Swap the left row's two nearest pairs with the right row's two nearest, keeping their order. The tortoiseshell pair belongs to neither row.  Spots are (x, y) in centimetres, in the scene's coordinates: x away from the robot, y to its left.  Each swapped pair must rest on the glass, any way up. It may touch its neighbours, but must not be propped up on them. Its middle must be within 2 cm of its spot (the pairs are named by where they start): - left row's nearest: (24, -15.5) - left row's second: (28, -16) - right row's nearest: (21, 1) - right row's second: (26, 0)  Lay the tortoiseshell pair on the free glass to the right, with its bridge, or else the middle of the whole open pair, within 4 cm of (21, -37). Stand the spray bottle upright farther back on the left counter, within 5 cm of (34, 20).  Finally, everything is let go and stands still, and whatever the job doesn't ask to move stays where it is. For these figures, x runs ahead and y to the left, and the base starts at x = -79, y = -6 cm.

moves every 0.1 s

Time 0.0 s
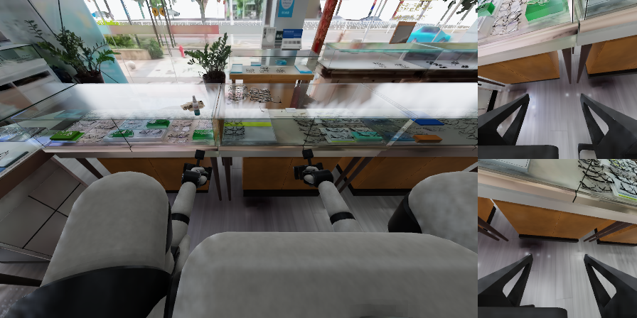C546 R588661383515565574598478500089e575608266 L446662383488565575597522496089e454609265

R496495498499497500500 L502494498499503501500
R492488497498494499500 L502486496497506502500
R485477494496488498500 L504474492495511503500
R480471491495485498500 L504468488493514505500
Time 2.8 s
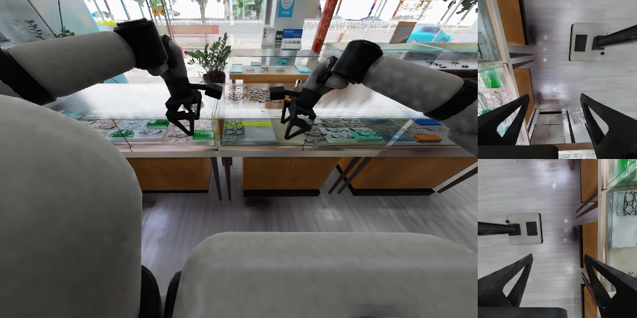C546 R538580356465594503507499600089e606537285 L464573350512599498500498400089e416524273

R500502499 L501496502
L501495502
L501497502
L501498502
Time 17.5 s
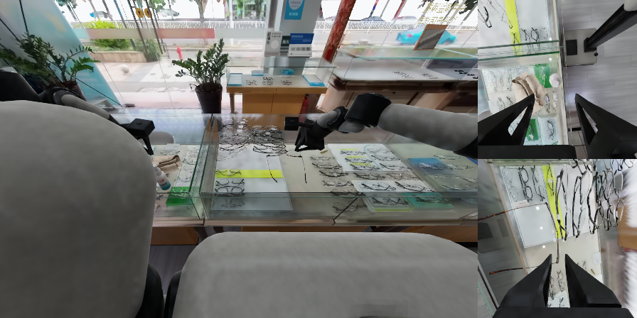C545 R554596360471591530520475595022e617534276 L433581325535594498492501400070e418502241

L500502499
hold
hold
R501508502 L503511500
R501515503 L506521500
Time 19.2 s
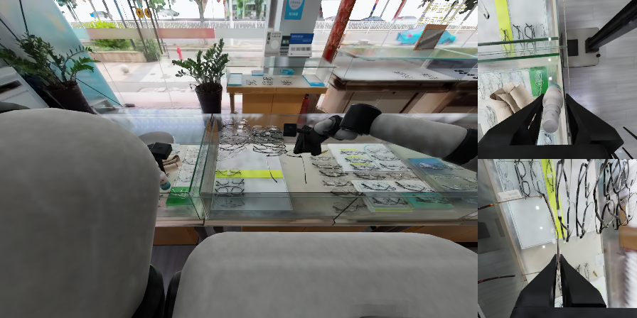C545 R555603362471591530519475595005e616538277 L438598324535594497493500400035e415508246

R500500500500500500495 L499500501500500500492
L500499501500500500492
L499499501500500500492
R501501499500500500506 L499499501500500500495
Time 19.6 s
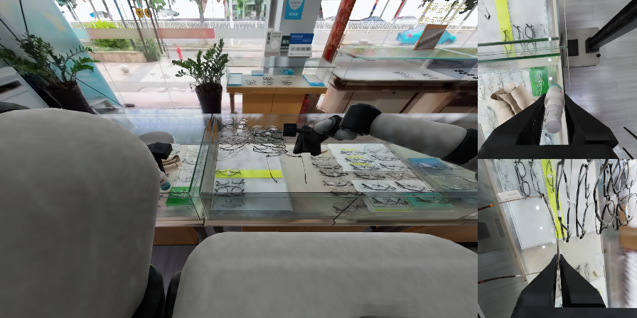C545 R555603362471591530519475595004e616538277 L438598324535594497493500400031e415508246

L499500500500500500495
R500491500 L500490500500500500506
R500481500 L500480500
R499466500 L499468500
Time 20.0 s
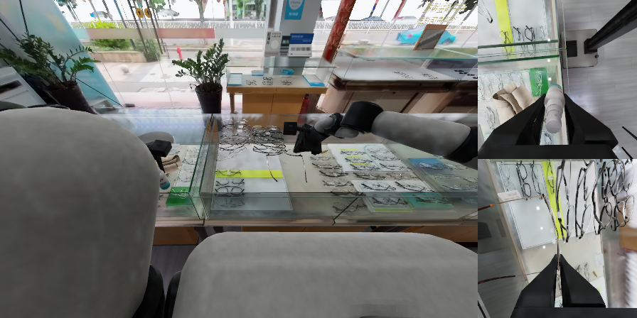C545 R555599362470591529519476595005e616536277 L439595324535593496492499400031e416507246

R500456501 L498458501
R500462501 L497464501
R500473500 L498474501
R500486499 L499488499
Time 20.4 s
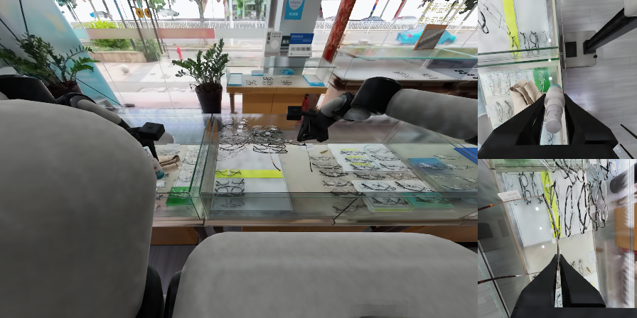C545 R555587362471591530519475595005e616530276 L438583325535594497492500400031e417503242

R500494499e499492499 L500494499
R500496499e499493499 L500497499
R501497500 L499497499
R502498501 L499497499
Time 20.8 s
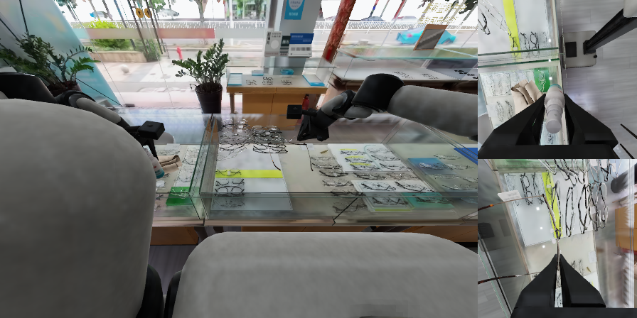C545 R554586362471591529519475595005e616529276 L438583325535594497492500400031e418503242

L499497499
hold
hold
hold
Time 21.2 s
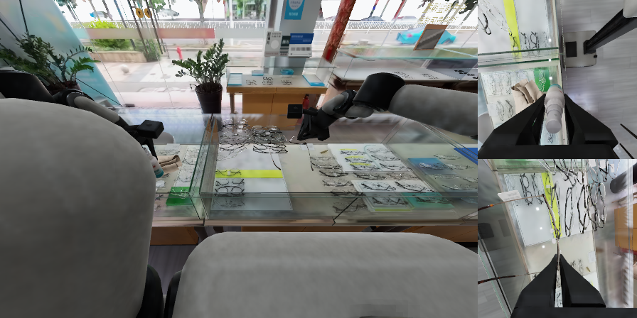C545 R554586362471591530519475595005e616528275 L438582325535594497492500400031e418503242

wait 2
R510500501 L501501510500496500500
R520500501 L503501521500492500500
R532501501499500499500 L506500533501490500500
R536501501 L508501538501489499500
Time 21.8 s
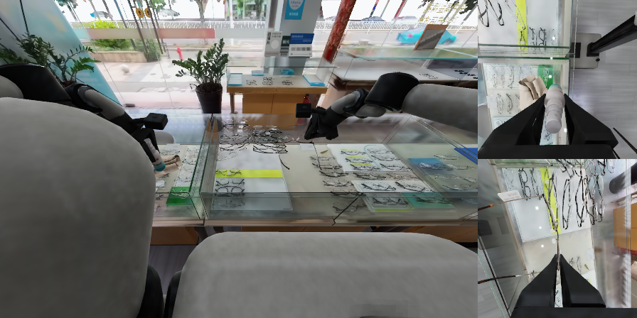C545 R563585363470591530518474595005e618526271 L438581333533594501505499400031e416506246

R536502500499499499500 L508502537501489499500
R535502499 L509502537501488499500
R535502500 L509503538501488499500
R537501501499499500500 L509503540501488499500
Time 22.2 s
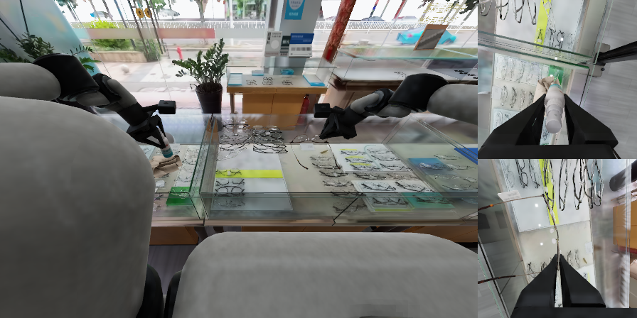C545 R577585363470591530516474595005e619522266 L440580348533594507524499403031e414512256

R523501499 L507504525501493499500
R523502499 L507504525501493499500
R527503499 L505504532500489500500
R536504500499499500500 L507502541501488500500
